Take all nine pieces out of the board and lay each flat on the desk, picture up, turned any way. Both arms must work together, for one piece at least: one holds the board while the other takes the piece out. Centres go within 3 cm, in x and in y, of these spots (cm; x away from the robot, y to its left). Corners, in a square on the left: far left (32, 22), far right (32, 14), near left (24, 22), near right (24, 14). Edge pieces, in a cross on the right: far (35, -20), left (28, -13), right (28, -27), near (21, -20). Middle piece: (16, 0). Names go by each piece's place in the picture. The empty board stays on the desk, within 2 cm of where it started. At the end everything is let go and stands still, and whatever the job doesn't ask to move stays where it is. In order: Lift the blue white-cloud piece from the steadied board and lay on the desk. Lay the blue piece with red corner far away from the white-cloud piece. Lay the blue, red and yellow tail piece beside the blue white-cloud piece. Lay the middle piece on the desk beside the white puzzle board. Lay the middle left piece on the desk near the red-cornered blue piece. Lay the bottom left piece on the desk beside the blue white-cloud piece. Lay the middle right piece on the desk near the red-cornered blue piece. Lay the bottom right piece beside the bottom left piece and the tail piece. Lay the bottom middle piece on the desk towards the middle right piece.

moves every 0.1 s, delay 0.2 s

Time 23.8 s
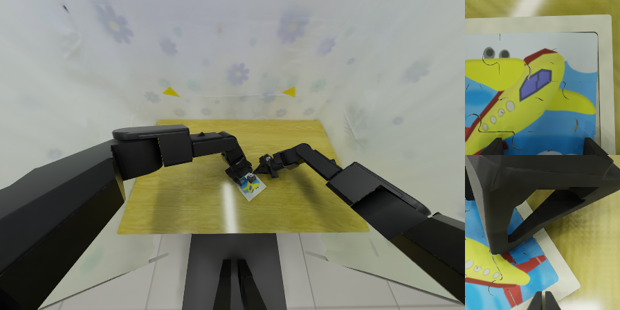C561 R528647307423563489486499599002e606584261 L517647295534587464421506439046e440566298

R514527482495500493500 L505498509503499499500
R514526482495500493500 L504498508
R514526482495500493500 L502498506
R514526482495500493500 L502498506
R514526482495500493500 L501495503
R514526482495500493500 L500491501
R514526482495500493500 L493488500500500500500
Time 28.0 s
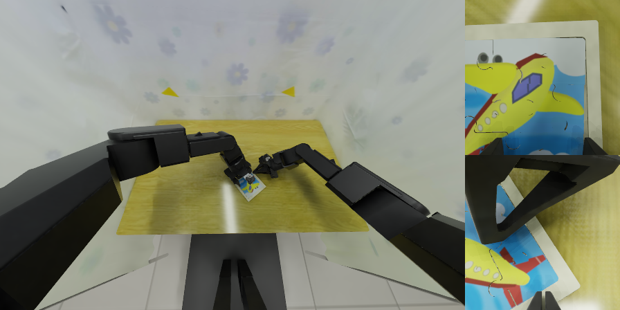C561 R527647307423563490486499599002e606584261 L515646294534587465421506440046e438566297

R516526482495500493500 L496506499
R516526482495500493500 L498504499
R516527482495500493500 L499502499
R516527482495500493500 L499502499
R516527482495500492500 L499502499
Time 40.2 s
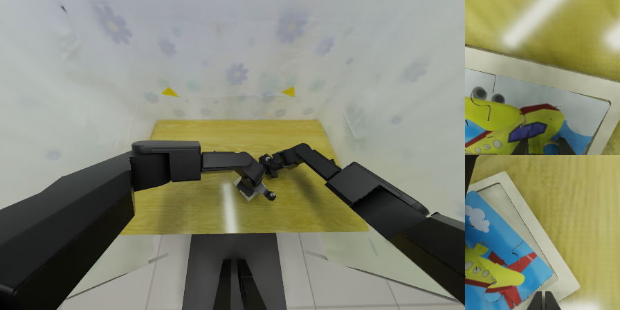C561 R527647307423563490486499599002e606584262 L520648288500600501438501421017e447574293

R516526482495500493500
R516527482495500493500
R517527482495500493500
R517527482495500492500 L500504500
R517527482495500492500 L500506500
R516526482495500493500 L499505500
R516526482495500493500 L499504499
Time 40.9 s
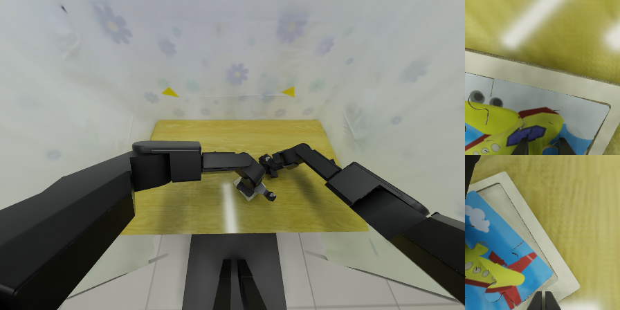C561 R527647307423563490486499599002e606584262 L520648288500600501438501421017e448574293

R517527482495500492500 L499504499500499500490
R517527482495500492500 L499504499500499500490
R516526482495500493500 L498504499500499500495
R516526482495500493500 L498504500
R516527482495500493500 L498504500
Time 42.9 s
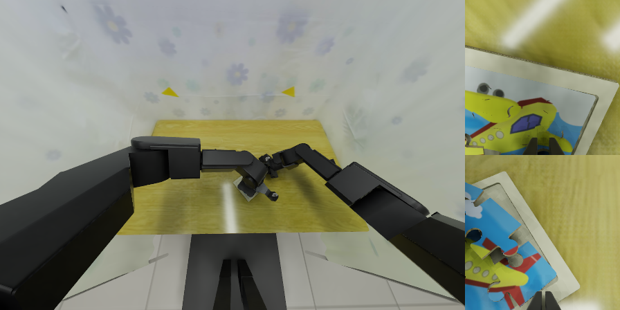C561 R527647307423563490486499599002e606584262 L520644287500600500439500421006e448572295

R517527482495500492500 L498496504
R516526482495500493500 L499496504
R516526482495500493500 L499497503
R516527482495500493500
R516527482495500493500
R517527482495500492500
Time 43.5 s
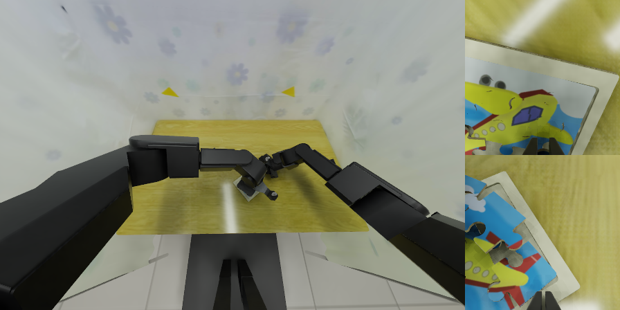C561 R527647307423563490486499599002e606584262 L520643288501600501439501421006e447571296

R517527482495500492500
R516526482495500493500 L495498505
R516526482495500493500 L491497509
R517526482495500493500 L483495517500501500500
R517527482495500493500 L478494521e484483509
R517527482495500492500 L475496525501502500500
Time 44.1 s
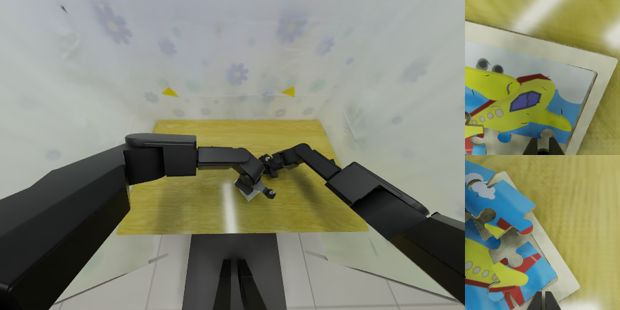C561 R527647307423563490486499599002e606584262 L516642290500600500437500422006e443568297

R517527482495500492500 L473499524501505501500
R516526482495500493500 L472504520501505502500
R516526482495500493500 L470506522501504503500
R515522484495500494500 L468507525501503503500
R512518487496500495500 L468507526501503503500
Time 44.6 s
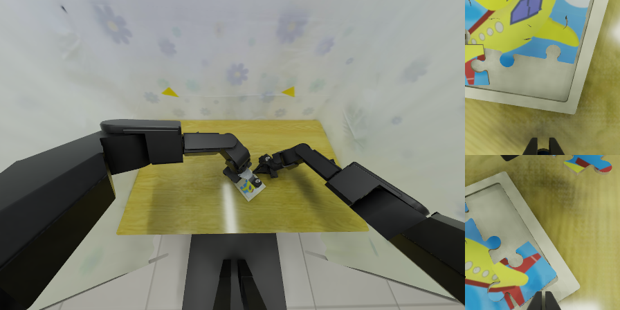C561 R527647307423563490486499599002e606584262 L506639300503600500432502427006e436561300

R510513491497500497500 L468506524500503503500
R507508494498500498500 L469506525500504502500
R505502497499500499500 L468506525501504502500
R502497501500500500500 L467506524501503503500
R502486500501499499516 L467506523500503503500
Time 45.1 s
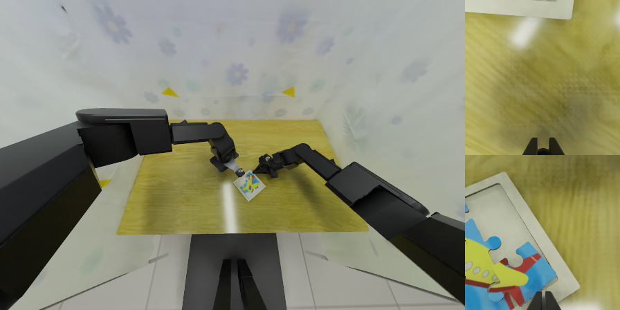C561 R527647307423563490486500599002e606584261 L492640313503600500425503434006e429553301

R501476500502497496516 L468506523500503503500
R496475500506493494509 L467506524501503503500e493490502
R492478503509489491500 L467506523500503503500e494489502
R490482501509488490500e499490519 L467506522499503503500
R483481504510488491500e496488524 L466505525501504503500
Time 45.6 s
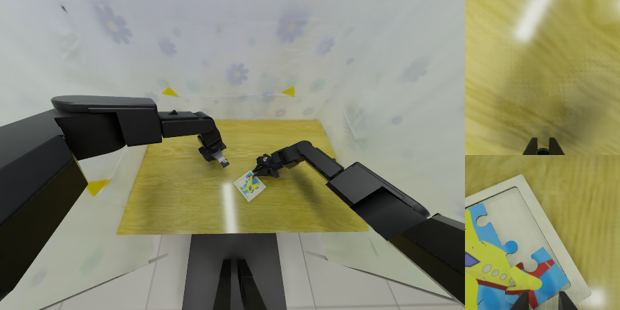C561 R527644303432571485480501598017e605584262 L481640322503600500420503440006e425547302

R485483501509486489500 L465504525501503503500
R486486499508487490500 L463505523500503504500
R484486499508488491500 L464506524501503504500
R485486499508487490500e490487526 L465505524501503503500
R485486501509487490500e489483530 L463505524501503503500
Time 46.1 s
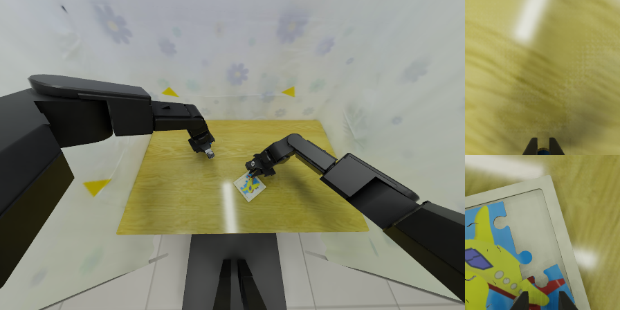C561 R522642301456588481459499591017e601581271 L467641334503600499414502449006e424539304

R488486502509487490500 L462505524501503504500
R490488501505492495500 L472504516501501504500
R491490499504493496500 L477506514501500504500
R495491501505493494500 L481509513500502502500e500509498
R491489502505492495500e492484521 L478510514501501503500e500511498
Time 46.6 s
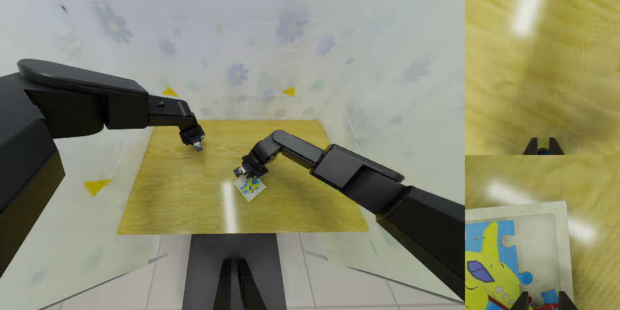C561 R518640299475595483444500583017e595577280 L456642343503600499411503454006e425536305

R491489503504494498500e495484519 L489510507
R497490504504495498500 L492513501
R498491503503497499500 L494513502
R496492501503496499500 L495515499
R495491503503497500500 L499514499
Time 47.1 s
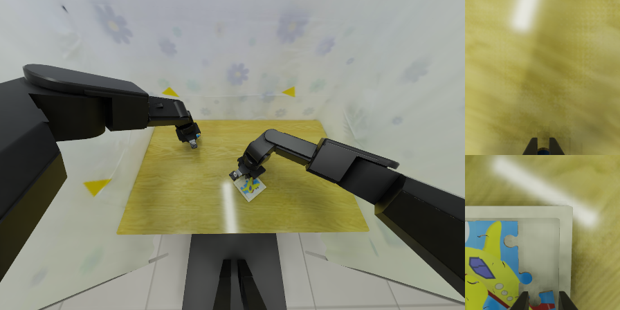C561 R516639298483597485438502579017e592574285 L451643347502600501410502456006e425538305

R495490503502497500500 L500513499
R497491503e500489510 L499513500e503514497
R497492505e501489510 L498513499e502515497
R500491506503499501500 L502511497
R500492505 L501506499
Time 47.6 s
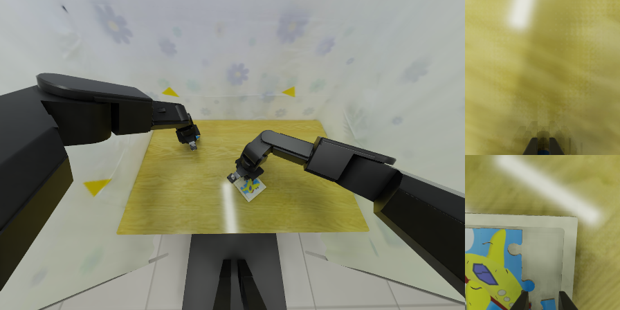C561 R515639297486598485436503577017e590573287 L449647348500600501410501456006e426541305

R500493503 L501503502
R501495504 L501503502
R501497504 L501503500
R501498502 L501503499
R502500501 L500503499
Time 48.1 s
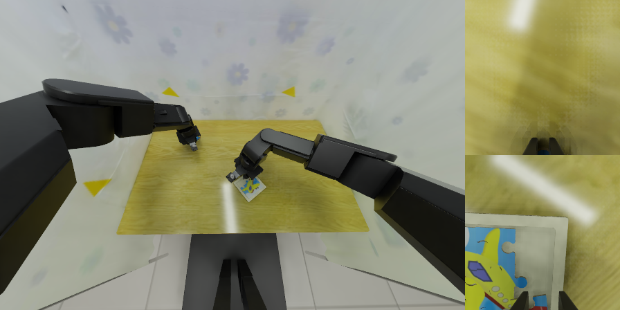C561 R514637298485598487435500576017e590572288 L450649347501600501411501455006e426543304

R502500501
R502501501
hold
hold
hold
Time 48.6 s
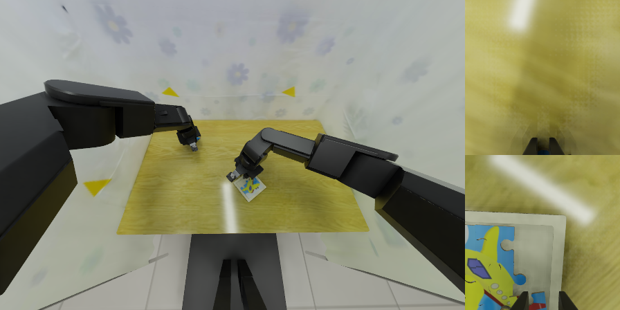C561 R514637298485598487435500576017e590571288 L450649347500600501411501455006e426543304

L500502500
L500503500
L500503500
L500504499
L500504499500501500514
L500504499500501500512
L498504498500500501507
L496504497
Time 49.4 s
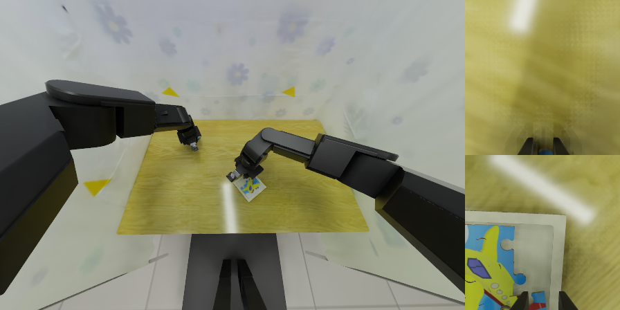C561 R514637298485598487435500576017e590571288 L451649348501600501410501456014e427543304

L497504497
L497504497
L496501497
L496499497
L498493498499500500507
L498486500499501500507
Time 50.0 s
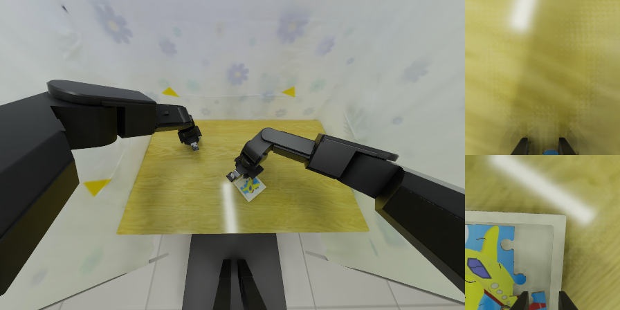C561 R514637298485598487435500576017e590571288 L450649348500600501410501456017e427543305

L500481506500501499516
L502476514501501499513
L501480516501501500516
L502485515501501500510
L500492510501501501506
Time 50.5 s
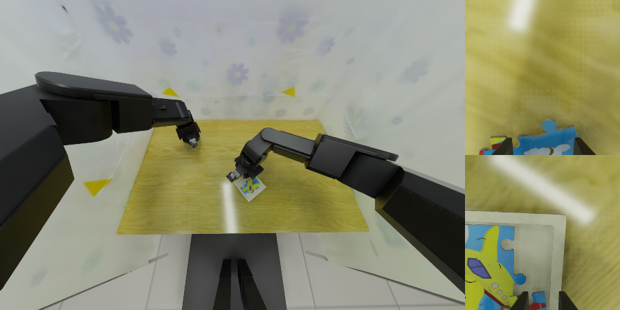C561 R514637298485598487435500576017e590571288 L450643350501600500411500455037e426540305

L498495507
L497496504
L497497503
L497497503
L499497503
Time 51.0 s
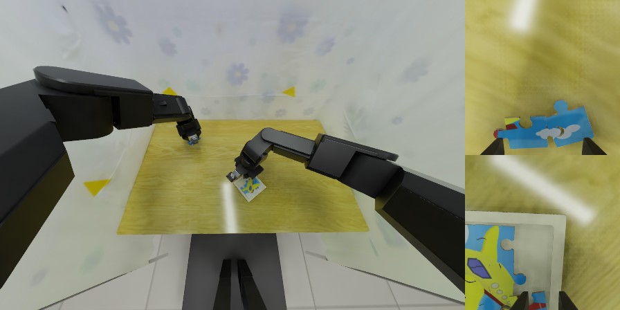C561 R514637298485598487435500576017e590571288 L451641352501600500410501455045e427538306

L499499501
hold
hold
hold
L497501504500498500540
L494502509500495500540
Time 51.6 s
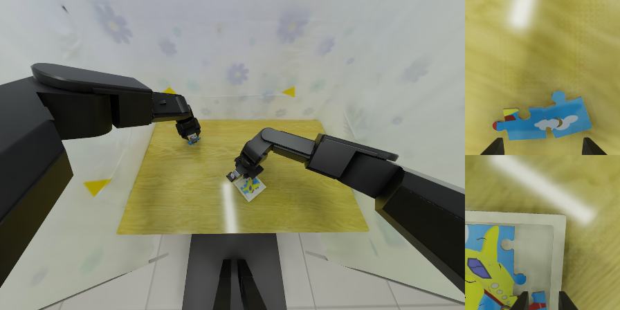C561 R514637298485598487435500576017e590571288 L450640353500600500410500456045e428537306

L491504514500493500530
L492505514500493500511
L493505511500493500500
L496507505499495499500
L499509500499497499500
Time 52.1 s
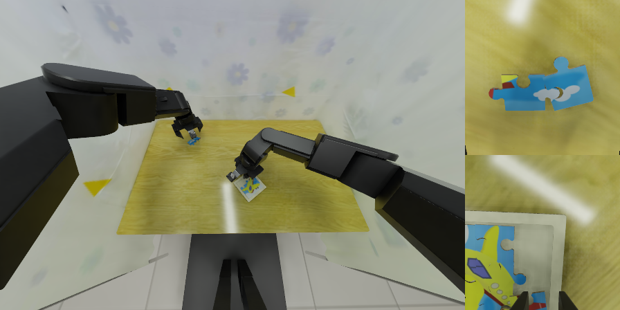C561 R514637298485598487435500576017e590571288 L447639358499600501413500450089e430538307

L502511497
L504510495
L505509495
L504508496
L505509496
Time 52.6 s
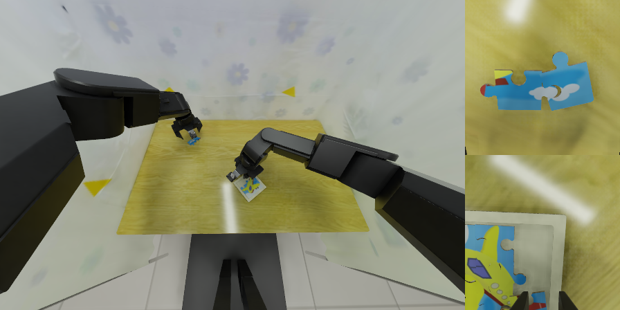C561 R514637298485598487435500576017e590571288 L446642359499600500415499448089e432540307

L506510495
L505508495
L504506496
L503504497
L504504497
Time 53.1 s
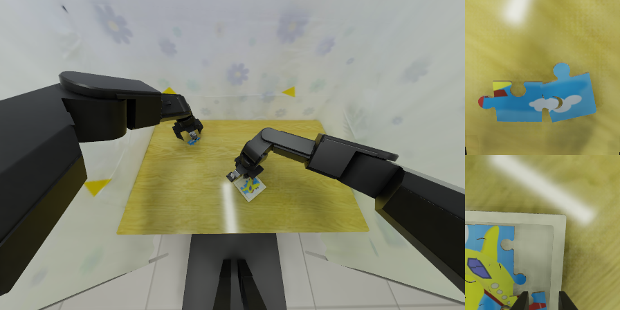C561 R514637298485598487435500576017e590571288 L447643358499600500415499448089e433541307

L504504497
L503504498
L502503499
hold
hold
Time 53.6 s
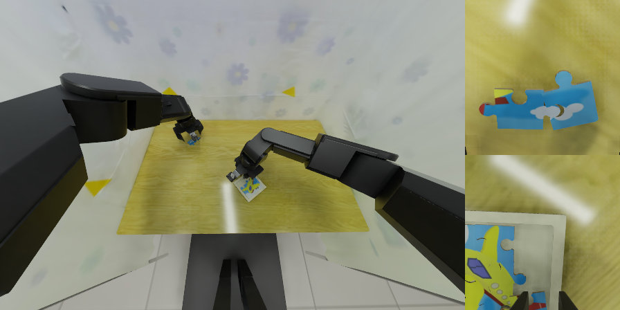C561 R514637298485598487435500576017e590571288 L447644357500600500415500447089e433542307

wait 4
L501503499
L502505497
L504507496
L504507495
L505506496
L505506496
L506506496500500500500
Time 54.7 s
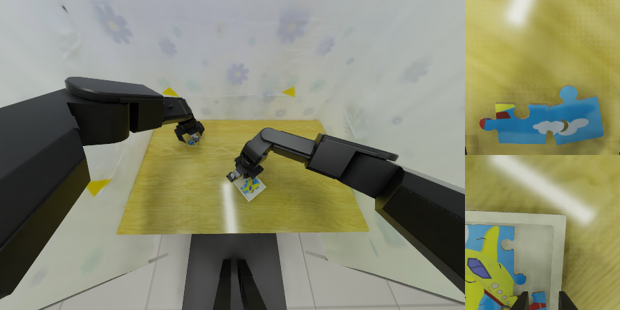C561 R514637298485598487435500576017e590571288 L448646357500600500415500447089e434543307

L505507495
L503507496
L502506498
L501504500
L500503500
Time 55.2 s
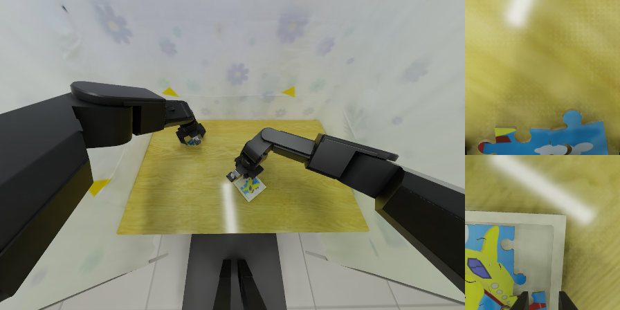C561 R514637298485598487435500576017e590571288 L450649355500600500416500446089e434545306

L500503499
L500503499
L500503499
L500503499
L500503499
L500503499
L500502499500500500495
L500502499500500500495
L500502499500500500478
L500502498500500500481
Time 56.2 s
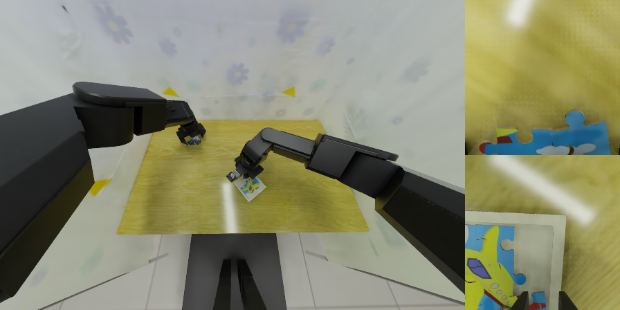C561 R514637298485598487435500576017e590571288 L450649355500600500416500446086e435545306

L500502498500500500492
L501502498
L500502498
L500502498
L500502498
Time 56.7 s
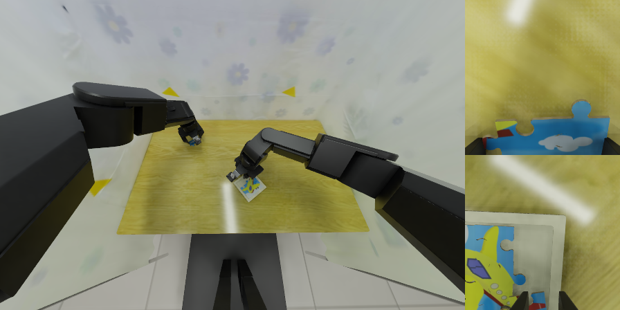C561 R514637298485598487435500576017e590571288 L450649356500600501416500446067e435545306

L500502498
L501502498
L500502498
L500502498
L501502498
L501502498
L501502498
L501502498
L501502498
L500501498500501500513
L500501498500501500513
L500499497499500500508
L498497497
L498492499499499500500
L498488500500498500500
L498487503501491500468
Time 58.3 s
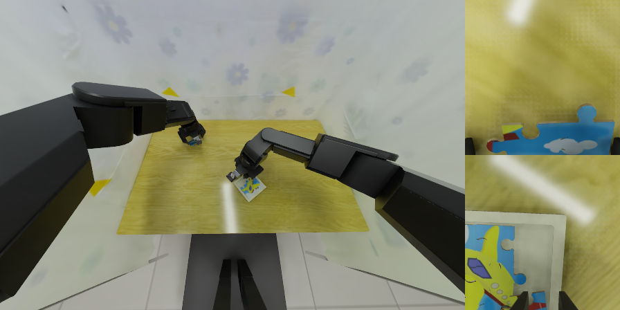C561 R514637298485598487435500576017e590571288 L451649354500600500416500446079e434545306

L500487507501485499467
L501489510502483499481
L498492510502482500500
L498494509501481500500
L499497505500481500500
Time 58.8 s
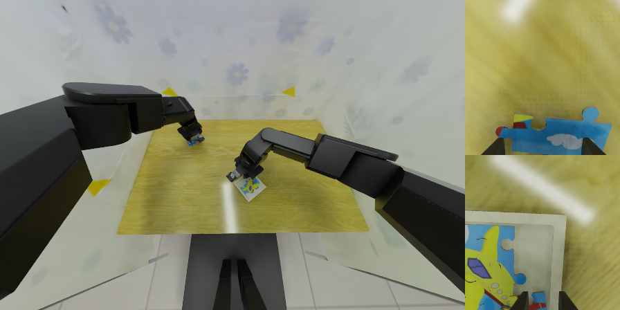C561 R514637298485598487435500576017e590571288 L450646354500600500430500429045e432545306

L500497505500482499500
L499496507501482499500
L498496507501481500500
L500496506500481500500
L500497506500481499500
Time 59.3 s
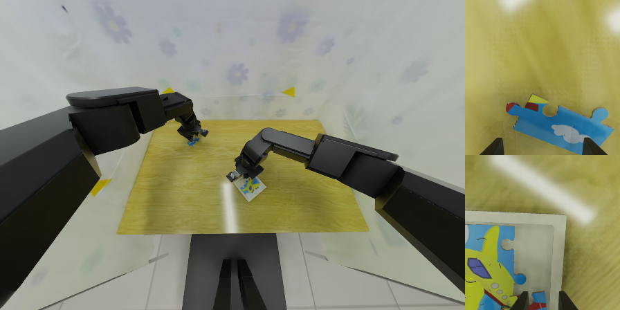C561 R514637298485598487435500576017e590571288 L450644356500600500460500408045e431548304

L499497505501481499500
L497497504501481500500
L498498503500481499500
L496497504500481499500
L496497504500481499500
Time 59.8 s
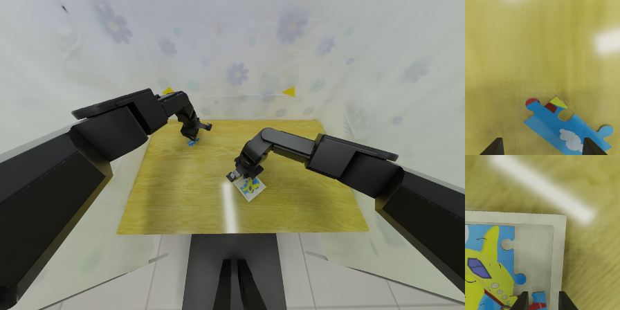C561 R514637298485598487435500576017e590571288 L451643357499600501492501400045e430553302

L497498504500481499500
L495498503500481499500
L495498503500481499500
L495498503500482499500
L497496504501483499500
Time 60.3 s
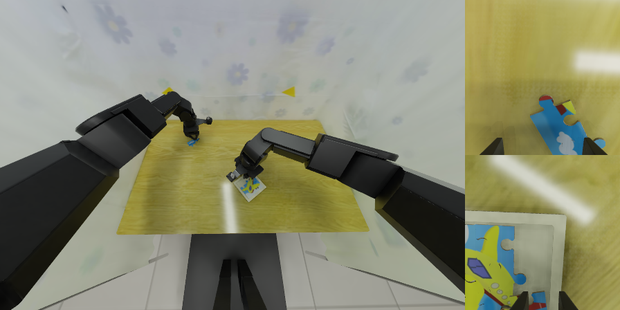C561 R514637298485598487435500576017e590571288 L451643358500600500523500403045e427558298

L499494506502483499500
L500494505502485499500
L500495505501486499500
L501498504501491499500
L503500503502497500500e501509495
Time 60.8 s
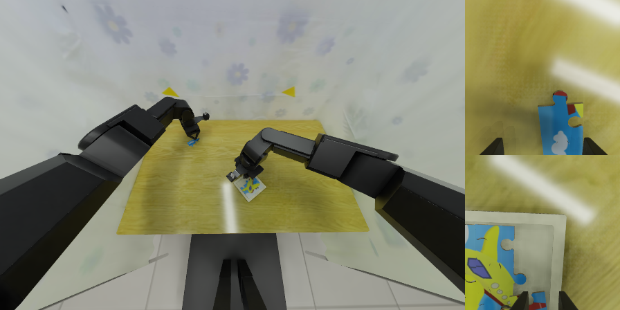C561 R514637298485598487435500576017e590571288 L450643358500600499554499416045e424565294

L504501501e501508496
L509502500
L508501502
L507500503
L505499502
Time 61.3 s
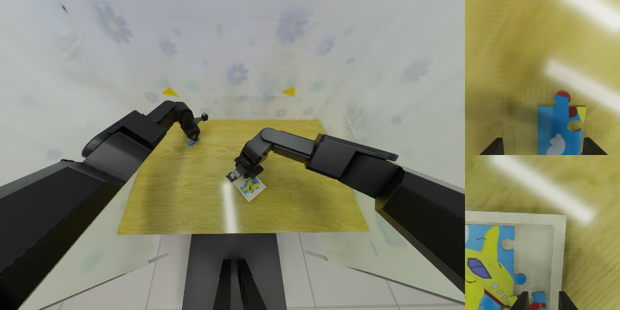C561 R514637298485598487435500576017e590571288 L449645357500600499559500420045e424568291

L503499502
L503498503
L502497503
L502497503
L503497503
L502498503
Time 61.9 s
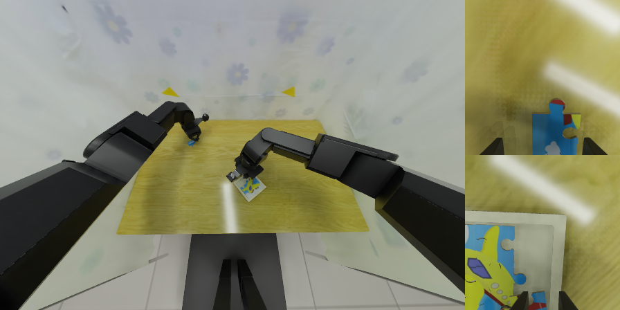C561 R514637298485598487435500576017e590571288 L450645357500600499559499419045e424568291

L501499502
L500499502
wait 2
L501503499
L500505497
L500507495
L500508495
L499509494
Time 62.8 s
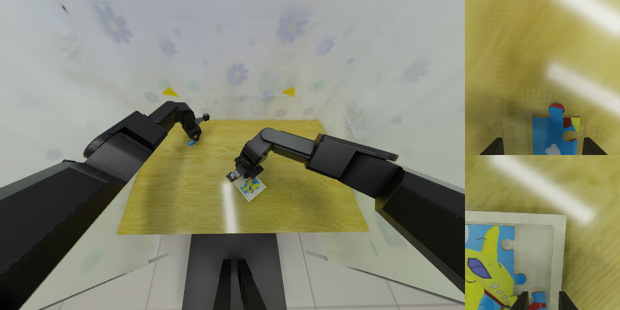C561 R514637298485598487435500576017e590571288 L451645358500600501559500419045e425568291

L498509494
L498509494
L498508494
L498508495
L498507498
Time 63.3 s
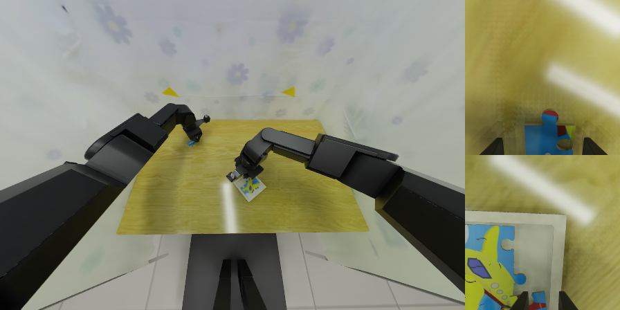C561 R514637298485598487435500576017e590571288 L452647356500600501559501419045e425569290

L498506498
L498505497
L497504497
L496504498
L496504498
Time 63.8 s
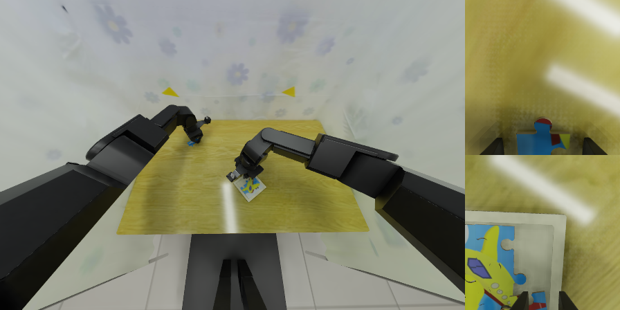C561 R514637298485598487435500576017e590571288 L452648356501600501558501418045e425570290

L496504498
L497503498
L498502499
L499502499
L498502499
L499501499
L499501499
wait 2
L500501500500501499477
L500501500500501499477
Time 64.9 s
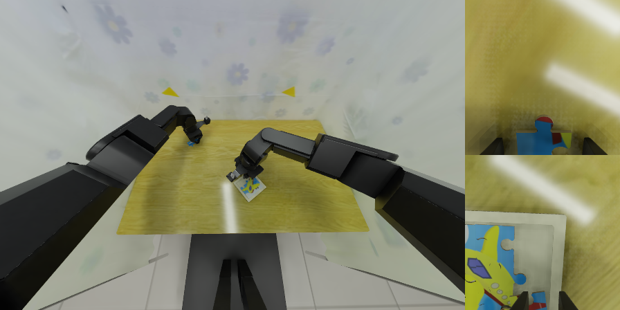C561 R514637298485598487435500576017e590571288 L452649356500600501558500419045e425570290

L498501500500500501488
hold
hold
hold
L500501500500500500506
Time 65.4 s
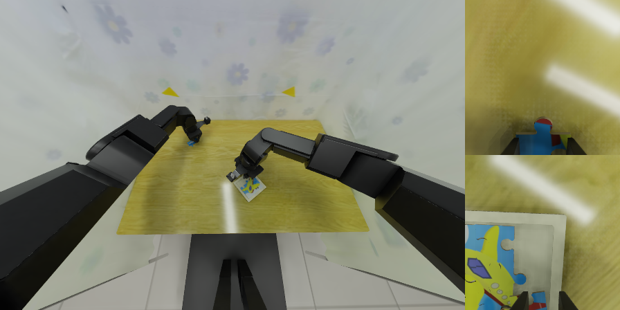C561 R514637298485598487435500576017e590571288 L452649356501600501558500418027e425570290

L500501501
L500500501
L499498501
L499495502
L501493502
L502488503
L503484504
L504484504502500498500
L504485505502500497500
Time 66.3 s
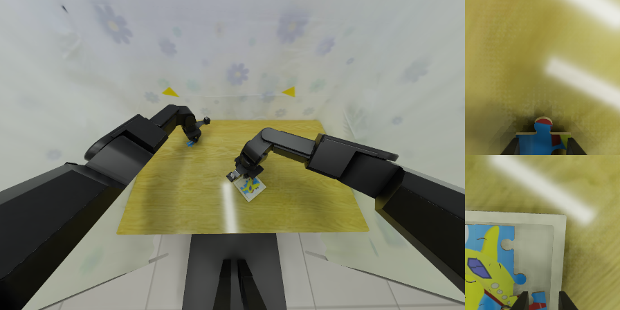C561 R514637298485598487435500576017e590571288 L451647355498600499557500418027e424570290

L504490504502499497500
L502494504502499497500
L503496503502500497500
L502496503
L502496503
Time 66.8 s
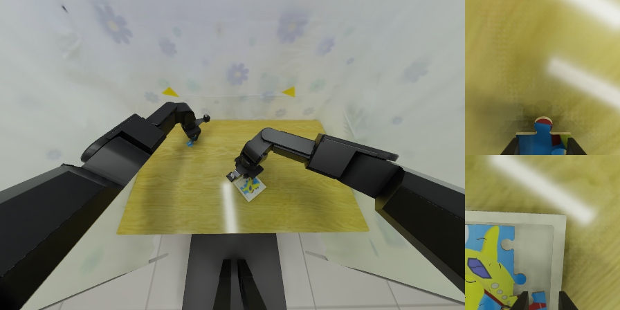C561 R514637298485598487435500576017e590571288 L451644355498600499557500418027e423570289

L502496504
L502497503
L501498502
hold
hold
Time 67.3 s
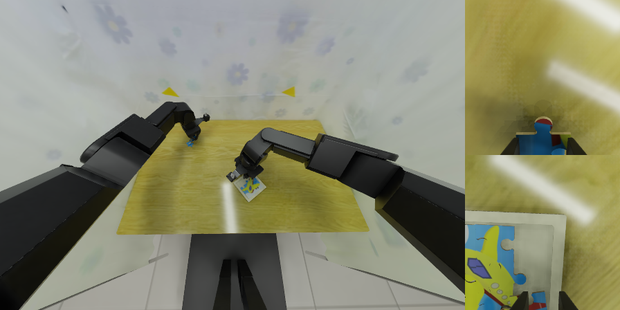C561 R514637298485598487435500576017e590571288 L451643356500600500557500418027e422570289

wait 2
L505499498
L511497496
L522496493500504500500
L530497490500507500500
L536498489500512499500
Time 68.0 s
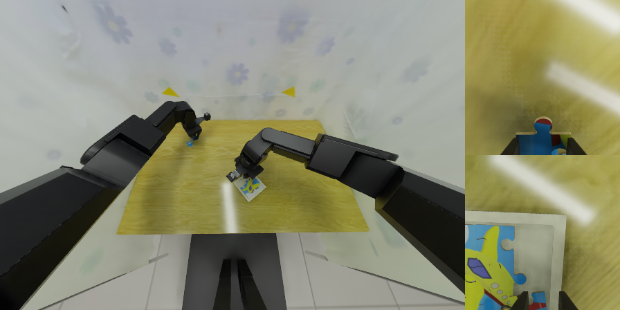C561 R514637298485598487435500576017e590571288 L453642355500600500557500418027e423571288

L542500488500516498500
L540502488500518500500
Re500496504 L537504487500519501500
Re500495504 L535505487500519501500
R503500502 L535504488500519501500e514495511
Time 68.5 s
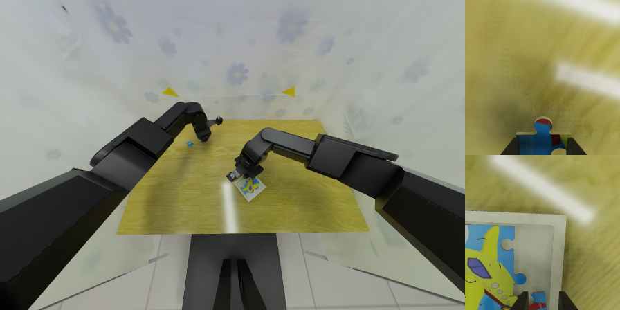C561 R513637298484598487436500577017e590571288 L469640349501600500535500406027e427573288

R501499502 L535503489500519501500e515493512
L534500491501520502500
L535498493502520501500
L536499490501520501500
L534500490501519501500
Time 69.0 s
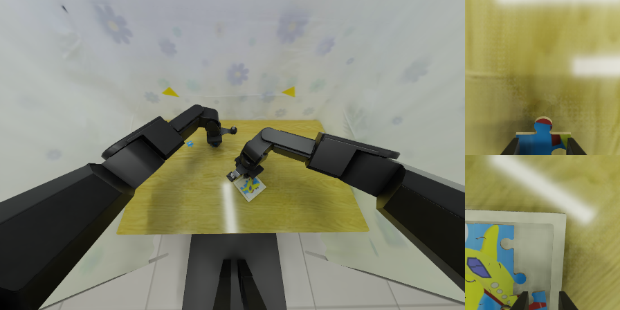C561 R514637299485598488435500576017e590570289 L485642343501600499503499400027e434572292

L534500491501519501500
L532505492501518502500
L530510493501517502500
L516517495500509502500
L502521499500502503500
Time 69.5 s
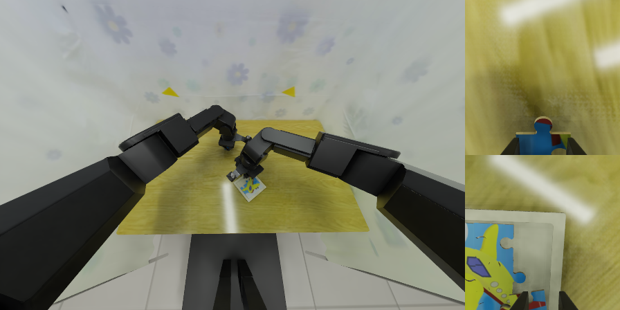C561 R514637299485598488435500576017e590570289 L500643338502600500474501403027e442570296

L493518501500500503500
L493513500499500503500
L497507500
L498504501501500503500
L500503501501501503520
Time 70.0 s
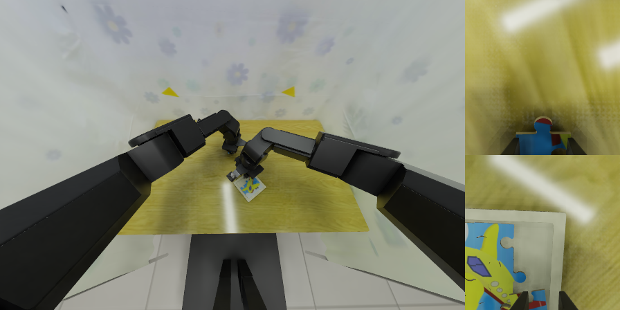C561 R514637299485598488435500576017e590570289 L502649337503600499469500405027e448569297

L501503500500501502521
L501503500500501502513
L500503500
L499502500
hold
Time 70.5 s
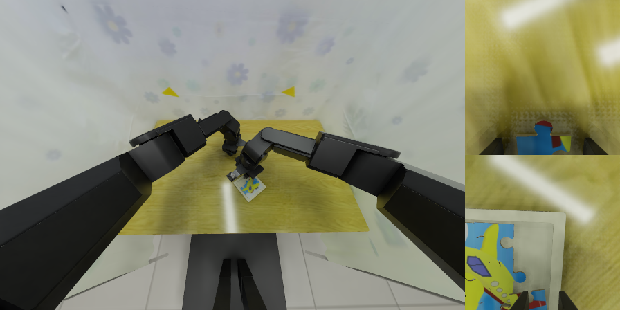C561 R514637299485598488435500576017e590570289 L502649337501600500470500405046e448569297

hold
L500496500
L500490500
L499478500500500498472
L497469503501501497472
L484476506502502496485
